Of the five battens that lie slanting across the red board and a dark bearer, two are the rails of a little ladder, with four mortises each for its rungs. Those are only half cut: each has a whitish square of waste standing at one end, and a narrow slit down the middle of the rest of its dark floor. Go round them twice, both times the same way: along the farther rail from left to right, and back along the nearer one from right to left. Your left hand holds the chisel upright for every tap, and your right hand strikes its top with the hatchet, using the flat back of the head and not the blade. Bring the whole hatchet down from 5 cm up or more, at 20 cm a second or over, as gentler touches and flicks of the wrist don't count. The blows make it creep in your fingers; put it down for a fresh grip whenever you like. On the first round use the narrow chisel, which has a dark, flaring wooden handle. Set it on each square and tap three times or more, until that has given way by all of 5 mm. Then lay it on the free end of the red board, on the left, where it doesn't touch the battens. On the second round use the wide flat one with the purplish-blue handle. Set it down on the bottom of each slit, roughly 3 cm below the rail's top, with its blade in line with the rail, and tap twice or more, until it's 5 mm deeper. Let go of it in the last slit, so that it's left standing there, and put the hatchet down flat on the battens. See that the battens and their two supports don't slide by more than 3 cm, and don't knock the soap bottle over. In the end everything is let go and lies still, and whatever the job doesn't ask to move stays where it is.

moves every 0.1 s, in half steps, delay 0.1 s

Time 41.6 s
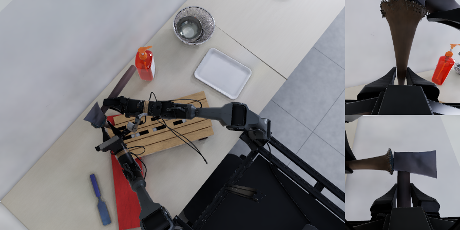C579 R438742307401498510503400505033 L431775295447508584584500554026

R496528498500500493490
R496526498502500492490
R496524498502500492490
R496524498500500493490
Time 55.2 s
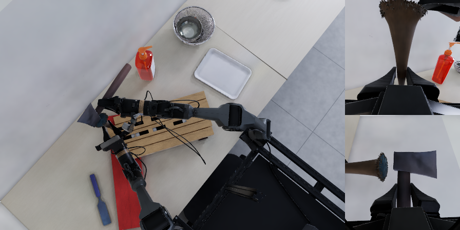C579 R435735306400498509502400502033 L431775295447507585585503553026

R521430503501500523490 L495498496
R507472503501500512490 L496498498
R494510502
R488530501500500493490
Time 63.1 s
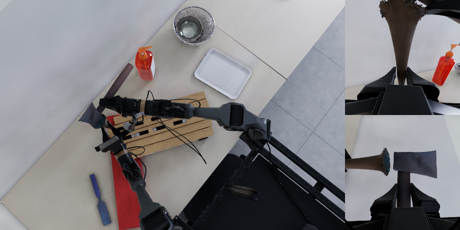C579 R436737307401500510500400502033 L430775294446507584584500554026

R543380510501502533490 L501472497508500504490
R546392515502504525490 L501458494512500507490
R542434520500504507490 L505440489514500507490
R536470524500506493490 L507422486517500510490
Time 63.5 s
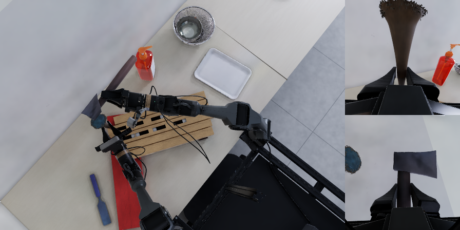C579 R442718309402484512516401502033 L431775294446506584584500554026

R528508524497506478490 L507414486517500510490
R520534523496506469490 L507404486519500511490
R519548521495506465490 L504414488519500511490
R521552520495506465490 L503428491516500509490
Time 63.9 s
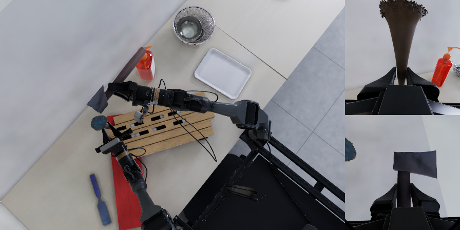C579 R449711313402491515510401503033 L432771293446503584584501554026

R527548518495506465490 L502438492514498507490
R533544517495506467490 L500442493514498507490
R537542516495504467490 L500442493514500507490
R539542515496504469490 L501440494514500507490
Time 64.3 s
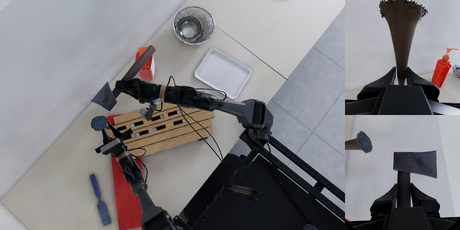C579 R456714316402508518493400506033 L432770292447503584585501553026

R541546514495504467490 L499448496512500507490
R544550512495504467490 L499462498509500506490
R546554510494504466490 L511478505504502502490
R547556509494504466490 L524490510503504501490
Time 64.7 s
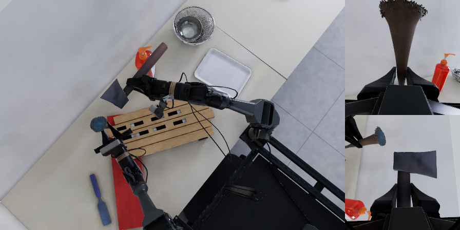C579 R467715318405523521478403509033 L432764292447497585585500553026

R548558507494502463490 L547498517499510498490
R547562505494502463490 L567504525496514498490
R540572502493502461490 L576510524493516497490
R529578500492502462490 L571518520491516497490
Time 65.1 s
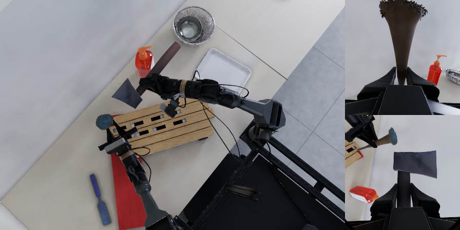C579 R476718319409537521465407512033 L440761295452495587588500548026

R519578499492500467490 L557522513489512495490
R510576501493500468490 L544530512489508495490
R503572501494500473490 L534534511489506495490
R500570500495500474490 L528536510489506495490
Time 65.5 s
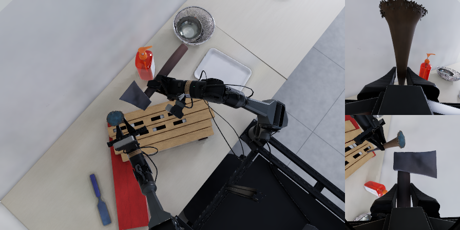C579 R482723318415549521454413515033 L449762297458497591591500542026

R496560501497498481490 L516534506489504495490
R491552501497498485490 L508536504489502495490
R488548501498500487490 L503540505489500495490
R488546501498500487490 L503542505488500496490
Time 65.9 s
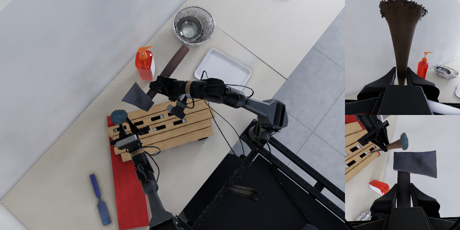C579 R484725318417553520450415516033 L451763298460499591591500540026

R488546501498500487490 L503548508488500496490
R488546501498500487490 L500548507488500496490
R488542501497500488490 L499546506489500495490
R488536501498500489490 L498542504489500495490
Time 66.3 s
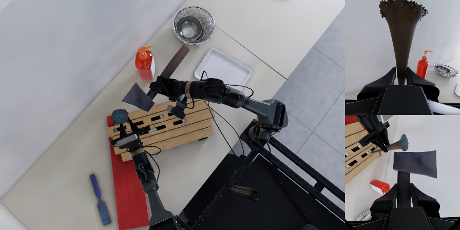C579 R484727318419555520448416516033 L452765299460500592592500540026

R491526501500500493490 L499536503491500497490
R496514501 L499534503491500497490
L499532503491500497490
R499494498 L499534503491500497490
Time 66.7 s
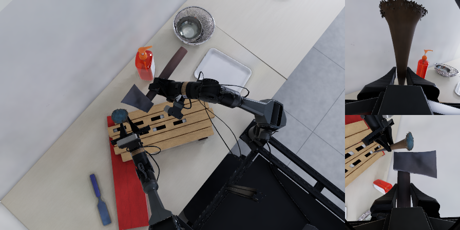C579 R483732319421558520444419517033 L452765299460501592592500540026

R501492497 L499532503491500497490
R501492497 L499528503493500497490
R500492500 L500520500
R500494500 L502510499
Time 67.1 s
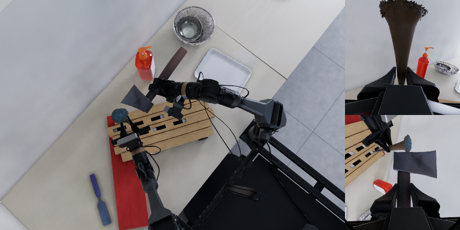C579 R483732318421558520444419517033 L452769299460504592592500540026

R501494502
R501494502
R500494500
R500494500
R500496500
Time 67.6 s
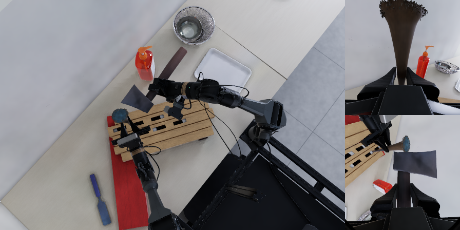C579 R483732318421558520444419517033 L452770299460505591592500540026

hold
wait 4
R488496501502498506490
R479494502502498511490 L501498502
R457488500504496524490 L502502506499500503490
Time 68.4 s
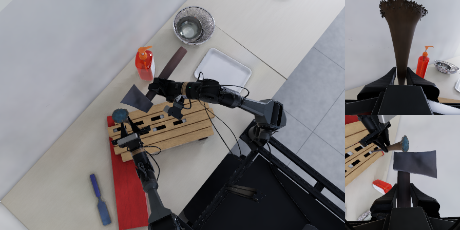C579 R482731318420557520446418516033 L452770299460505592592500540026

R438488498508496533490 L503506508499500506490
R427484496509494542490 L501514509
R427482491511494545490 L498518508497498502490
R447486492508494533490 L497514507
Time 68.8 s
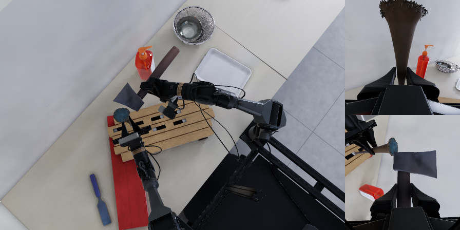C579 R474728319411540521461409512033 L452771300460505592592502540026

R456484491508494533490 L496514505
R463482491508496533490 L496512505497500499490
R467480491507496532490 L497510507
R472476487506496534490 L496508505
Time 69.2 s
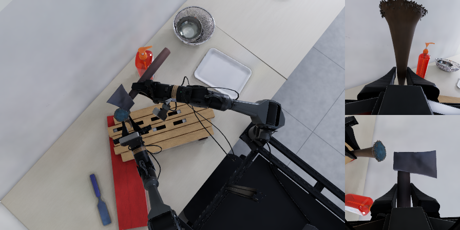C579 R466727318405523520478403507033 L452774301460506591591502540026

R478476486508496533490 L496506505
R482476488507496532490 L496508505
R486480490505496526490 L496508505
R491480489505496526490 L496508505
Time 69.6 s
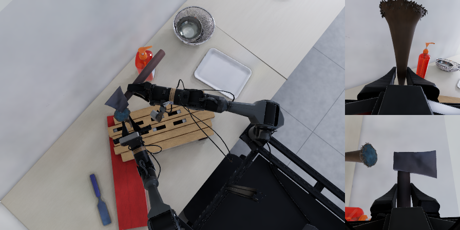C579 R463725316402508519493400504033 L452774301460506591591502540026

R492478488505496528490 L496508505
R494478487505496528490 L496508505
R497480488504496524490 L498508504
R499484491503498519490 L498508501
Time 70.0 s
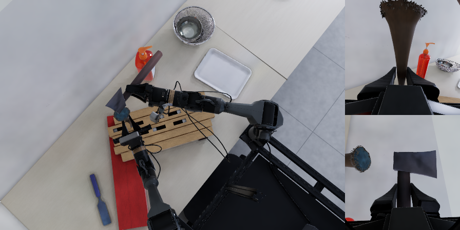C579 R461723315402495517505400502033 L452774301460505591591502540026

R500488493502498513490 L498506501
R501490497501500509490 L498506501
R501494497 L500506500
R499494498 L500506500
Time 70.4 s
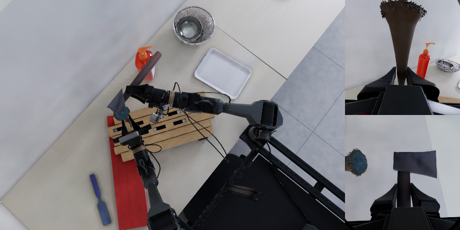C579 R461722314402489516511401501033 L452774301460505591591502540026

R499496498 L502506499
R500496500 L502506499
R500496500 L502506499
L500506500
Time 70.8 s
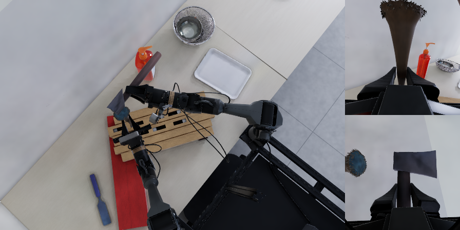C579 R461722314402488516512401500033 L452774302460505591591502540026

L500506500
L500506500
L500504500
L500504500
L500504500
L500504500
L500504500
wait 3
R488556501498500487490
R475664502495500465490
